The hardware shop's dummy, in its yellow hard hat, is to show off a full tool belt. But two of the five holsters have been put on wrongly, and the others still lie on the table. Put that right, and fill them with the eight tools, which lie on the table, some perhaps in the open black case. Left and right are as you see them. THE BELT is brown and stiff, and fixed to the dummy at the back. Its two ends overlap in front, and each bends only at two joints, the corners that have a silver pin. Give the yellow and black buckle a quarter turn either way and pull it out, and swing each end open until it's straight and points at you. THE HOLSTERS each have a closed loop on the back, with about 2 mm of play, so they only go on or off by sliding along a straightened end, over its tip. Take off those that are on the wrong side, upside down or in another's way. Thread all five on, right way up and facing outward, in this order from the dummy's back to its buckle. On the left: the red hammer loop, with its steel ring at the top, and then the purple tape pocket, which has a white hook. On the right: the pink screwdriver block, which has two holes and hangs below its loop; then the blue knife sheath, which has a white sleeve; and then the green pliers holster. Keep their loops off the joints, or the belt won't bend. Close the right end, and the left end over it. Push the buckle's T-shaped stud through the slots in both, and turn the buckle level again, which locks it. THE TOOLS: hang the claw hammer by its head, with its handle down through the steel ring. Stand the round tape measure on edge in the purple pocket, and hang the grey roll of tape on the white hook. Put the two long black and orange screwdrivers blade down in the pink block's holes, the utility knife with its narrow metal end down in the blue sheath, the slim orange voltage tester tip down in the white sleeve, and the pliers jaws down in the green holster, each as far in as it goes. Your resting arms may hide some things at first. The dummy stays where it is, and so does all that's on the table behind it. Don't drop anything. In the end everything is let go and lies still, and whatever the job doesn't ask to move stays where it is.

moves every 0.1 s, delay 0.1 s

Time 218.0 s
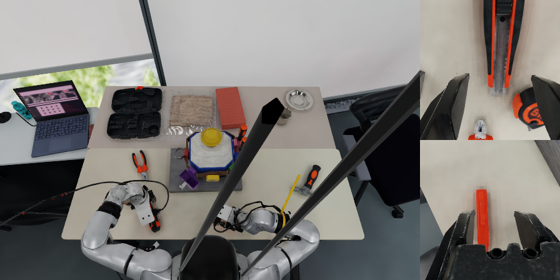C561 R515730298452584524540496592039e577688278 L444732309500600501409500457052e429673270

R496509491495499498500
R498507492495500499500
R499505494496500500500
R499504495497500500500
R499504495
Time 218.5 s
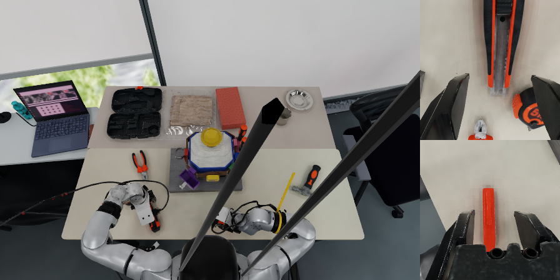C561 R514732297454586522539497592039e575690280 L444732309500600501409500457052e429673270

R499504495
R499503495497499500500
R499503496
R499502497
R500501498
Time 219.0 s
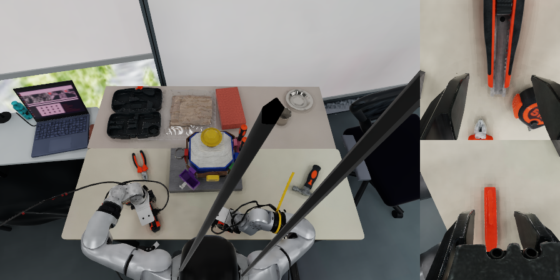C561 R514732296454586521538498592039e575690280 L444732309500600501409500457052e429673270

hold
hold
hold
hold
R493511503
R488521506
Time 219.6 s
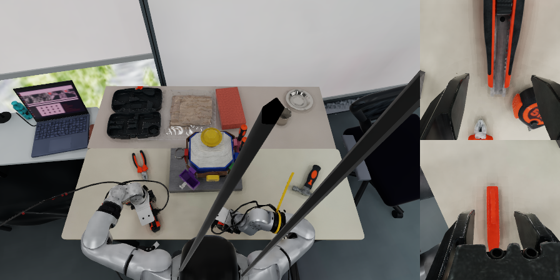C561 R513733296454587519538500593039e574691280 L444732309500600501409500457052e429673270

R488524509
R492520509
R492516507
R495510505
R498505504
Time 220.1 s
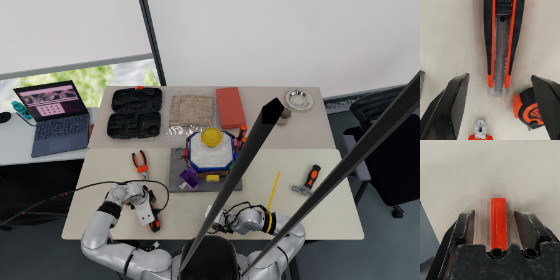C561 R509742297454587518538500593039e570697281 L444732309500600501409500457052e429673270

R499501503
R498500502
R498500501
R499500501501501501462
R499500501501501501462
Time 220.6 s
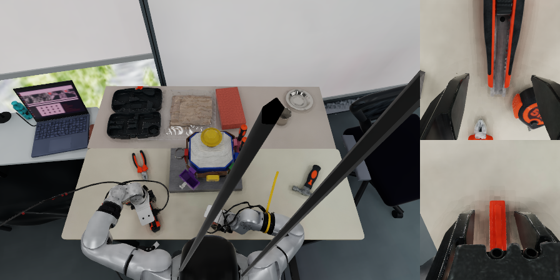C561 R508742298454587519538500592031e569698281 L444732309500600501409500457052e429673270

R499500500500500500478
R500500500500500500486
R500500500500500500486
R500500500500500500486
R500488500
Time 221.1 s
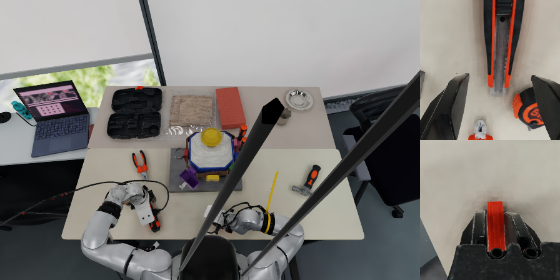C561 R508742298454586520539500592015e569698281 L444732309500600501409500457052e429673270

R500476500
R500478498
R501489498
R501497499
R500498501
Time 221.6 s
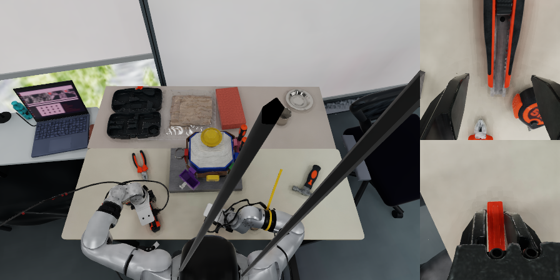C561 R508737298454587519538500592016e569696283 L444732309500600501409500457052e429673270

R500498501
hold
hold
hold
hold
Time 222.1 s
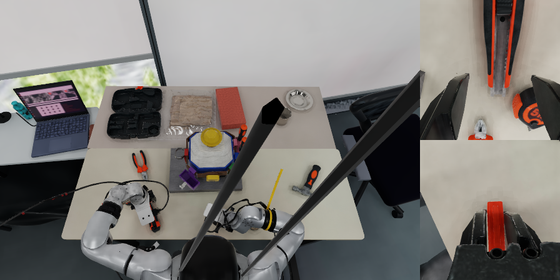C561 R508736298454586520538500592016e570695282 L444732309500600501409500457052e429673270

hold
R508489504505502506490
R516477508510504512490
R519468514515505517490
R514462516517504520490
R512460519517503522490
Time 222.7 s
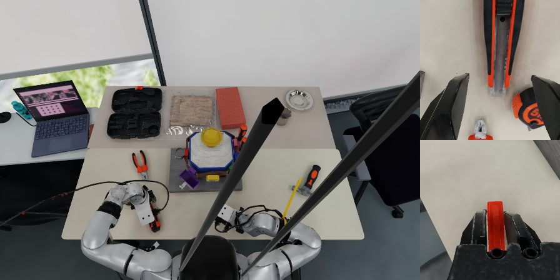C561 R516731300446579529546498589016e579689272 L444732309500600501409500457052e429673270

R510458521517502522490
R509457524518502522490
R510458525518503522490
R511459525518503521490
R512460526518504520490
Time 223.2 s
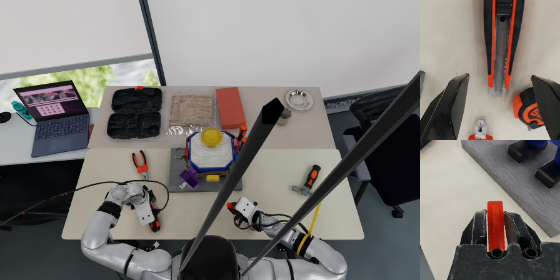C561 R522717307429552548554497584016e585676256 L444732309500600501409500457052e429673270

R513463525518505518490
R514466523518507517490
R515470522517507516490
R515472521516507516490
R516474522515508515490
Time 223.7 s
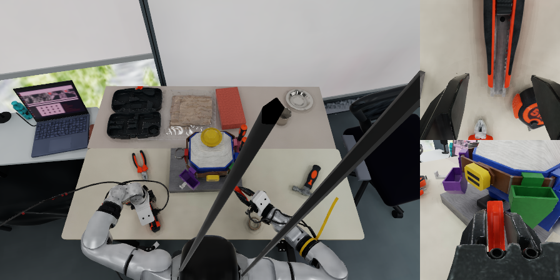C561 R528702318425517564564494576016e585679253 L444732309500600501409500457052e429673270

R516476522514508515490
R516478524513508514490
R517479525513508515490
R517479527513508515490
R516480529512508515490
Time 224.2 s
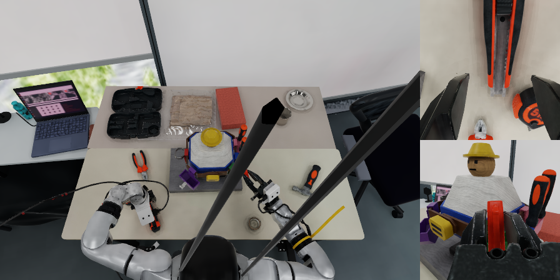C561 R534689330434482573575497566016e582692256 L444732309500600501409500457052e429673270

R515479532512508514490
R515479534512508514490
R514477536513508513490
R513477536513509513490
R508488523508506507490
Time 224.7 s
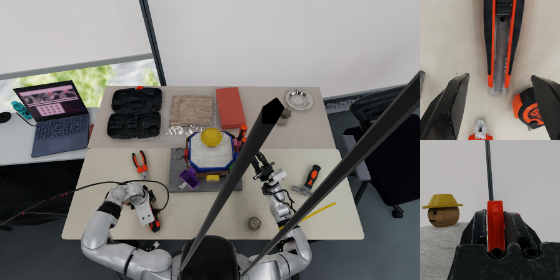C561 R540677346452452573582505557016e574703268 L444732309500600501409500457052e429673270

R504499509503503502490
R500503500
R497501499
R497501499
R497501499
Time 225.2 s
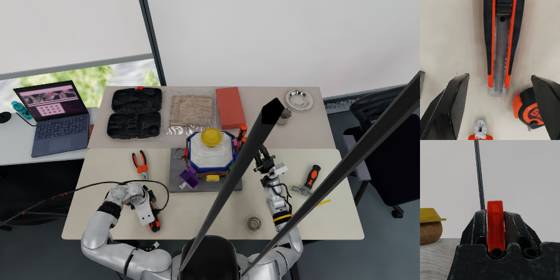C561 R542675350458446573584507553016e570705273 L444732309500600501409500457052e429673270

R497500499
hold
hold
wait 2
R499504500
R499508500500500499490
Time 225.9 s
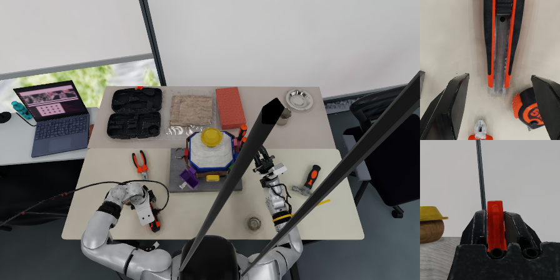C561 R541675350457446573584506554016e570705273 L444732309500600501409500457052e429673270

R499511500
R500513500
R500514501
R500515501
R500518500
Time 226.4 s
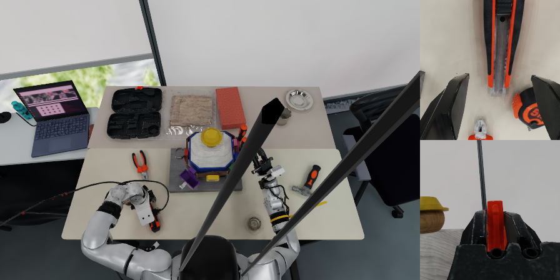C561 R541679350457446572584505554016e568707273 L444732309500600501409500457052e429673270

R500521500
R500515500
R500514500
R499513500
R499515500
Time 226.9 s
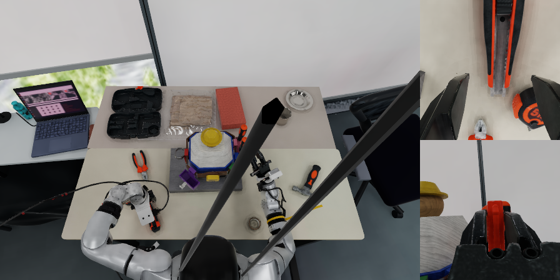C561 R540686350457446572584505554016e565710273 L444732309500600501409500457052e429673270

R499513500
R499509500
R499509500
R499509500
R499510501
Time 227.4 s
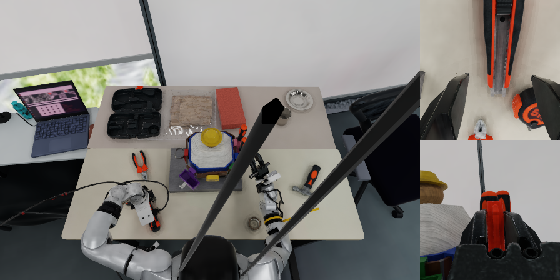C561 R540690350457446572584505554016e563711273 L444732309500600501409500457052e429673270

R499509501
R500505501
hold
hold
hold
